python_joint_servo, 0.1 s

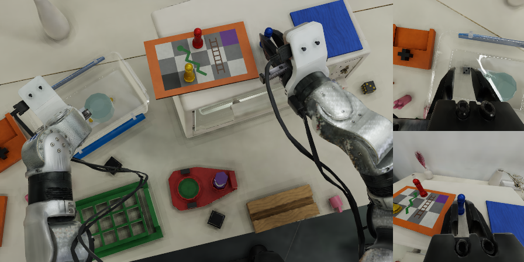R joints -56 -54 7 -4 73 49 -17, 419 -154 213, 92 26 -29, 27 -96 -1, 10. L joints -79 34 -31 59 -92 47 55, 424 213 35, 42 26 -87, 50 -87 -2, 26. Camera 142 16 819, 25 -5 -97, -21 -98 0
right.servo_j([-0.981, -0.942, 0.126, -0.064, 1.277, 0.857, -0.300])
right.gripper.move(0.010)
left.servo_j([-1.386, 0.593, -0.546, 1.035, -1.597, 0.821, 0.952])
left.gripper.move(0.026)

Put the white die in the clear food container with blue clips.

right.servo_j([-0.950, -0.927, 0.146, -0.050, 1.218, 0.796, -0.263])
right.gripper.move(0.000)
left.servo_j([-1.379, 0.687, -0.466, 0.830, -1.725, 0.952, 1.086])
left.gripper.move(0.027)
